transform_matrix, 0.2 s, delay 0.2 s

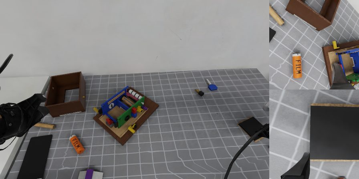R 273 -457 58, 26 8 -96, 39 -92 3, 97. L 224 298 263, 64 -5 -77, 49 -74 46, 23. Camera 11 38 597, 66 2 -75, 0 -100 -3
right matrix: 0.884 0.392 0.257 0.273 0.385 -0.920 0.078 -0.457 0.267 0.030 -0.963 0.058; gripper: 0.097
left matrix: 0.592 0.492 0.639 0.224 0.669 -0.742 -0.048 0.298 0.450 0.456 -0.768 0.263; gripper: 0.023

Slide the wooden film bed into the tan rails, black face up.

right matrix: 0.889 0.390 0.242 0.269 0.379 -0.921 0.092 -0.454 0.258 0.010 -0.966 0.056; gripper: 0.098
left matrix: 0.592 0.492 0.638 0.224 0.669 -0.742 -0.048 0.298 0.450 0.456 -0.768 0.263; gripper: 0.022
